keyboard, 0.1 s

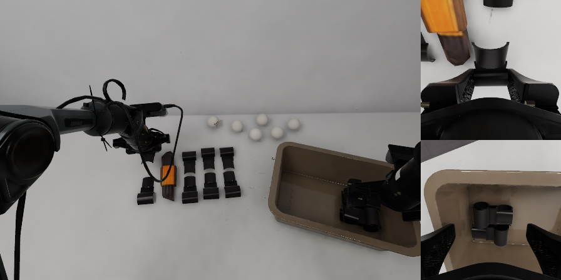R 345 476 221, 10 99 12, -95 7 29, 98. L -189 530 435, -2 92 39, -99 2 -10, 42. Camera 586, -1 75 66, 100 2 0

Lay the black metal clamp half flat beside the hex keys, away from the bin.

L> x6
